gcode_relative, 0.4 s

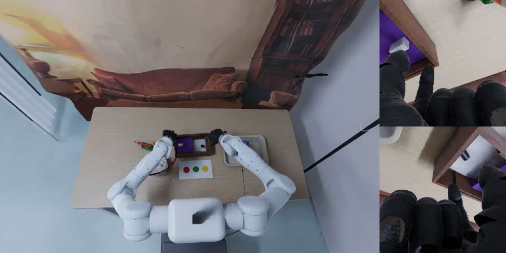R 497 -142 149, -15 50 -86, -99 -3 16, 40, tips 2 -125 192, 3 -172 195, -5 -135 119, 4 -134 105, 26 -135 103. L 523 109 124, -6 -40 -92, 99 9 -10, 31, tips 14 131 193, 18 174 189, -2 143 106, 14 142 90, 39 133 86. Camera -103 27 1410, 50 -2 -87, -4 -100 0

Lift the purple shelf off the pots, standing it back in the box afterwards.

T1 G91 G1 X0.0 Y0.0 Z0.0 A0.0 B0.0 C0.0 S42.6
T2 G91 G1 X1.5 Y-23.1 Z-5.0 A3.7 B1.5 C-1.9 S33.9
